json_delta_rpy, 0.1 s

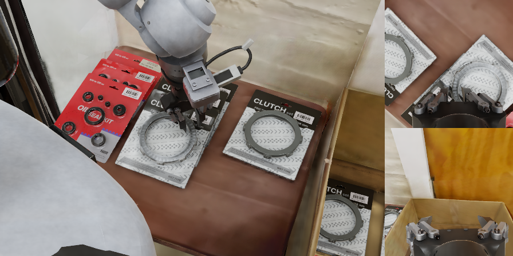R 417 -441 323, 76 32 -57, 39 -92 0, 90. L 397 80 38, 15 4 -99, -86 50 -11, 26. Camera -19 -247 731, 48 37 -80, 62 -79 0

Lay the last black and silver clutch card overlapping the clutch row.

{"left": {"position": {"x": -6.2, "y": 0.0, "z": 14.8}, "rotation": {"roll": -0.5, "pitch": 2.8, "yaw": -0.2}, "grip": 0.31}}
